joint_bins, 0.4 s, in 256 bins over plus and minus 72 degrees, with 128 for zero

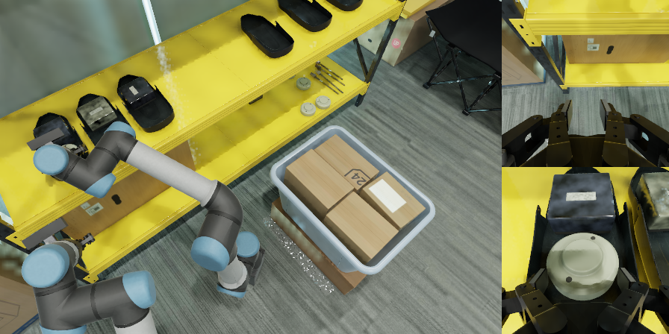R joints -176 -84 55 -95 -111 28, 596 -168 599, 54 -32 -78, -52 -86 0, 83. L joints -232 -108 66 -76 -79 -20, 370 72 618, 43 -24 -87, -49 -87 0, 35. Camera -183 142 1503, 19 -48 -86, -93 -38 0

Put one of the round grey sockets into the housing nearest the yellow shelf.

128 128 127 130 128 129 255 128 128 128 128 128 128 106
